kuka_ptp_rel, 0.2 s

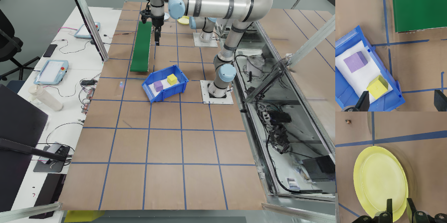R joints 7 -52 80 -78 -85 -87, 211 -861 80, 1 64 -77, 0 -77 -64, 23. L joints -92 -91 -88 -90 90 4, 495 219 355, -1 -1 -100, -8 -100 1, 88. Camera 455 1073 917, -4 -48 -88, -100 0 4

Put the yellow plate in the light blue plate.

R: PTP_REL {A1 0.01, A2 0.38, A3 1.23, A4 -1.62, A5 0.01, A6 0.02}
R: GRIP(23.9)
